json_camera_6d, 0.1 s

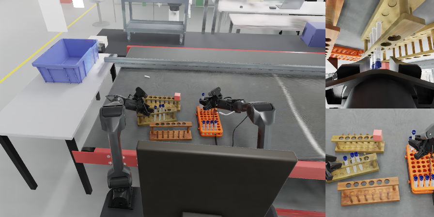R 245 -47 1350, -67 -16 73, -71 43 -56, 11. L -77 2 1281, 66 16 73, -58 -52 63, 36. Camera 927, 0 -78 -63
{"right": {"position": [0.245, -0.047, 1.350], "rotation": [0.225, 0.886, 0.406, -0.709, 0.435, -0.555], "gripper": 0.011}, "left": {"position": [-0.077, 0.002, 1.281], "rotation": [-0.477, 0.842, 0.250, -0.579, -0.516, 0.631], "gripper": 0.036}}

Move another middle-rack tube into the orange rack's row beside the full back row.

{"right": {"position": [0.244, -0.045, 1.351], "rotation": [0.223, 0.885, 0.409, -0.708, 0.436, -0.556], "gripper": 0.000}, "left": {"position": [-0.076, 0.001, 1.283], "rotation": [-0.478, 0.842, 0.250, -0.580, -0.516, 0.630], "gripper": 0.036}}
